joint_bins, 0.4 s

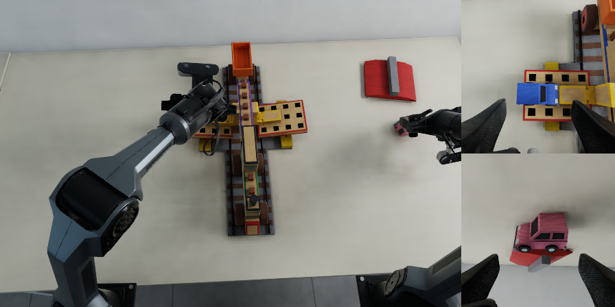R joints -33 113 -63 63 29 86, 423 -469 67, 63 10 -77, -15 99 0, 95. L joints -35 116 -89 29 53 -47, 431 103 131, 50 15 -85, 0 -99 -17, 79. Camera -25 34 827, 43 -1 -90, -3 -100 0

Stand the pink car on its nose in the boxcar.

129 132 128 135 125 121 244 128 128 128 128 128 128 203
